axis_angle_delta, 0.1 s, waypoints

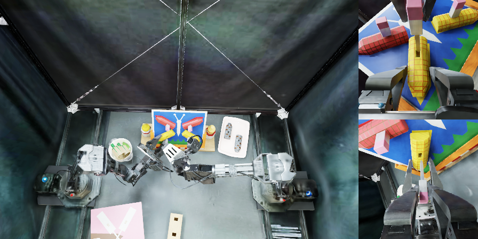R 149 49 184, 68 36 -63, -37 -58 -73, 12. L 211 76 133, 78 -61 13, -33 -58 -75, 32. Camera -217 18 1244, 43 -2 -90, 2 -100 3

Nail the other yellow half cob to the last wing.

right position: 0.6 -0.1 -0.4; gripper: 0.0
left position: 0.3 -0.1 -0.7; rotation: 0.11 0.91 -0.39 0.5; gripper: 0.0
